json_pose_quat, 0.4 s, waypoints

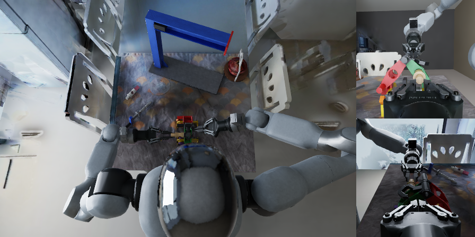R 291 -35 127, -2 87 -50, 100 2 0, 4. L 273 69 99, 2 -100 1, -100 -2 -1, 17. Camera -8 28 1217, 31 1 -95, 2 -100 -1
{"right": {"position": [0.291, -0.035, 0.127], "rotation": [0.358, -0.605, -0.620, -0.349], "gripper": 0.004}, "left": {"position": [0.273, 0.069, 0.099], "rotation": [0.494, 0.499, -0.495, 0.511], "gripper": 0.017}}

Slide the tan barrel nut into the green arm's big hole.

{"right": {"position": [0.291, -0.034, 0.127], "gripper": 0.003}, "left": {"position": [0.274, 0.065, 0.100], "rotation": [0.493, 0.500, -0.495, 0.512], "gripper": 0.000}}
